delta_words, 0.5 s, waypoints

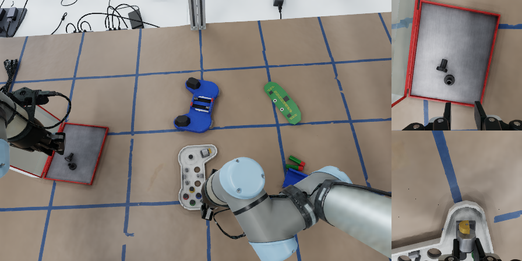R -18 784 146, -25 97 6, -24 0 -97, 19. L -425 671 256, 0 100 0, 100 0 4, 30. Camera 823, -5 91 42, 100 6 0

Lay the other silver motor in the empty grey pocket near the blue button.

R down 6 tipaway 0 close 19 L right 0 tipaway 0
